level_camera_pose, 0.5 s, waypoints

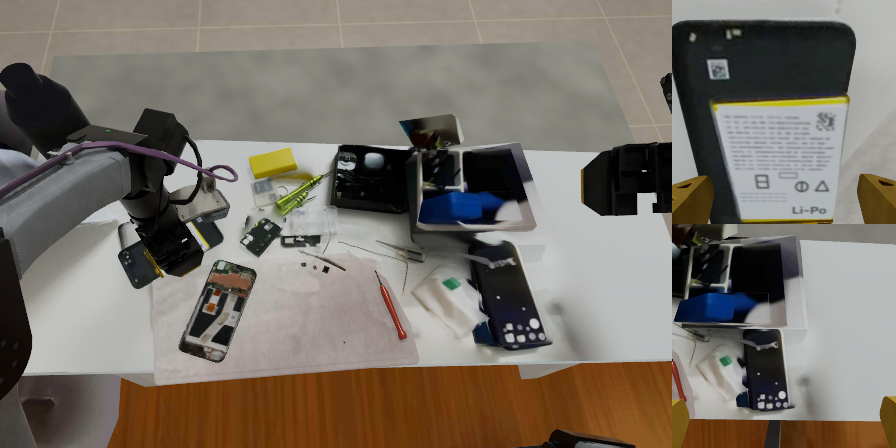R 335 411 252, -2 88 47, 100 0 5, 93. L -227 694 297, 0 100 -2, 60 -2 -80, 70. Camera 719, 4 90 44, 100 -4 0
R584603313498588547600500505093 L443673324500600498560498420070

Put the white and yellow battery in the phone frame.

L443676324500600499560499420069
